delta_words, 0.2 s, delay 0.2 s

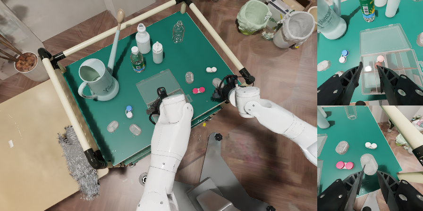R 292 874 351, -9 83 55, 97 -4 23, 38. L -10 847 246, -24 91 33, 93 12 34, 38. Camera 940, -1 96 28, 100 1 0

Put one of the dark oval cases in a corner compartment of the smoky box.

R left 91 up 33 near 53 tipnear 14 cw 6 tipright 6 close 38 L left 95 down 17 near 34 tipaway 15 cw 1 tipleft 1 open 1
